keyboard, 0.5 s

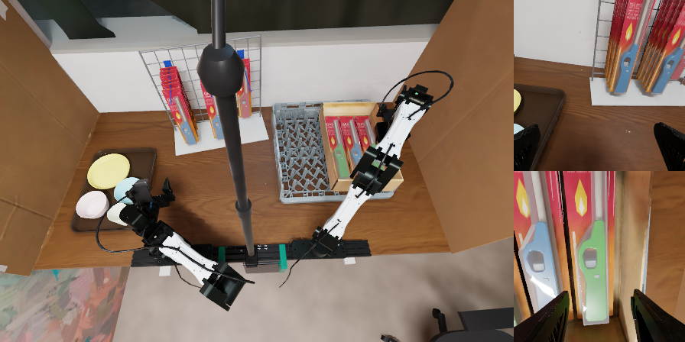R 477 752 553, 10 98 14, 99 -10 -2, 49. L -372 776 393, -10 13 99, 99 -12 11, 91. Camera 976, -1 87 49, 100 1 0

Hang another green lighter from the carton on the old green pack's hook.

R> f1
